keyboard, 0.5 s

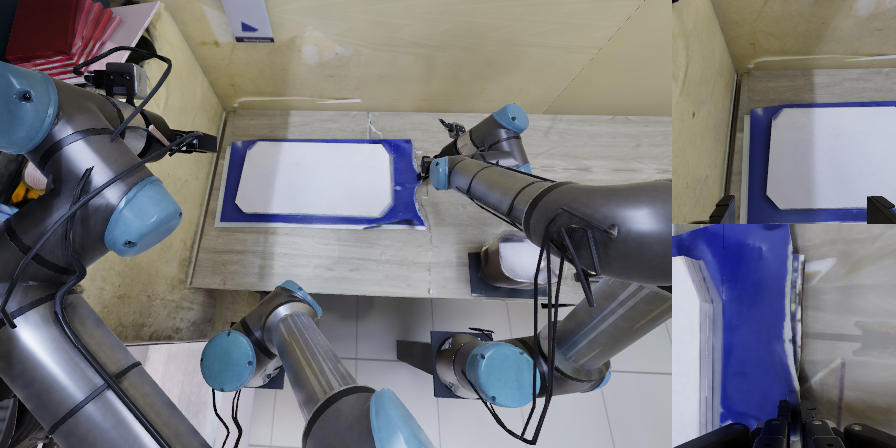R 250 864 468, -47 88 -1, 88 47 1, 9. L -286 477 328, 1 88 47, 100 1 -5, 87. Camera 892, -3 94 34, 100 3 0

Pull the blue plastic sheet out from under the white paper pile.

R> f1 s1 x9 L> d44 f42 w75 k4 e20 j2
